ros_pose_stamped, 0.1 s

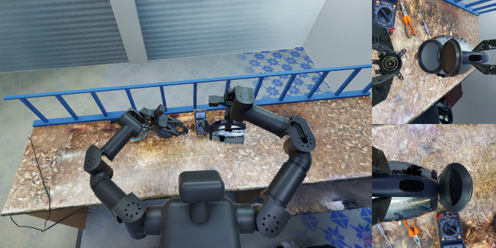R 491 -178 292, -1 8 -100, 100 -6 -1, 30. L 504 58 226, -9 -86 -50, -99 11 -2, 33. Camera -121 29 1226, 56 1 -83, -2 -100 -3
right_pose: {position: {x: 0.4915, y: -0.1778, z: 0.2916}, orientation: {x: -0.729, y: -0.684, z: -0.024, w: 0.031}}
right_gripper: {position: 0.0304}
left_pose: {position: {x: 0.5041, y: 0.0585, z: 0.2260}, orientation: {x: 0.573, y: -0.650, z: 0.339, w: 0.367}}
left_gripper: {position: 0.0335}

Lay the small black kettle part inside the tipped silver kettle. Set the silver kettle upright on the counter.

right_pose: {position: {x: 0.4940, y: -0.1774, z: 0.2986}, orientation: {x: -0.730, y: -0.683, z: -0.023, w: 0.022}}
right_gripper: {position: 0.0000}
left_pose: {position: {x: 0.5052, y: 0.0572, z: 0.2318}, orientation: {x: 0.573, y: -0.646, z: 0.344, w: 0.369}}
left_gripper: {position: 0.0003}
